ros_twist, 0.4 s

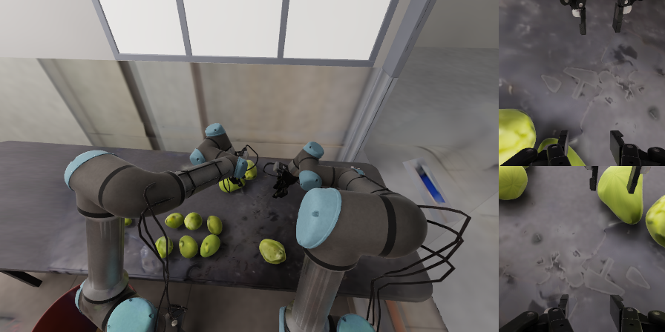R 565 -108 103, 2 40 -92, 100 -7 0, 50. L 613 59 115, -6 -35 -93, -99 16 0, 50. Camera -102 -17 949, 70 4 -71, 6 -100 1

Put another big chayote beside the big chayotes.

right_twist: {linear: {x: 0.260, y: 0.071, z: 0.011}, angular: {x: -0.07, y: 0.00, z: 0.16}}
right_gripper: {position: 0.050}
left_twist: {linear: {x: 0.229, y: 0.068, z: 0.017}, angular: {x: 0.00, y: 0.00, z: 0.04}}
left_gripper: {position: 0.050}
